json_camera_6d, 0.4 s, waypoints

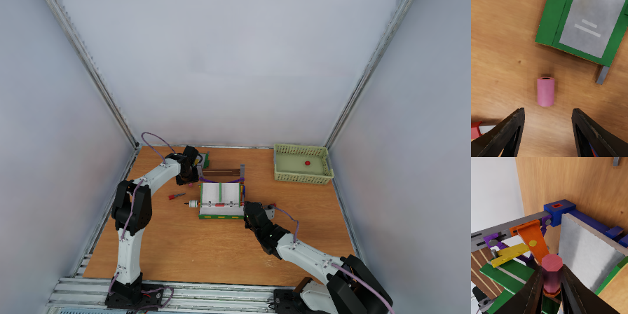R 47 201 826, -25 -29 92, -1 96 29, 16. L -231 123 987, -6 42 91, 97 -18 15, 47. Camera 895, 0 -63 -77
{"right": {"position": [0.047, 0.201, 0.826], "rotation": [0.968, -0.069, 0.240, -0.005, 0.956, 0.295], "gripper": 0.016}, "left": {"position": [-0.231, 0.123, 0.987], "rotation": [-0.223, -0.890, 0.397, 0.973, -0.178, 0.147], "gripper": 0.047}}

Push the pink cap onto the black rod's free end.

{"right": {"position": [0.047, 0.201, 0.826], "rotation": [0.968, -0.069, 0.240, -0.005, 0.956, 0.295], "gripper": 0.000}, "left": {"position": [-0.237, 0.139, 1.022], "rotation": [-0.230, -0.888, 0.398, 0.971, -0.184, 0.150], "gripper": 0.046}}
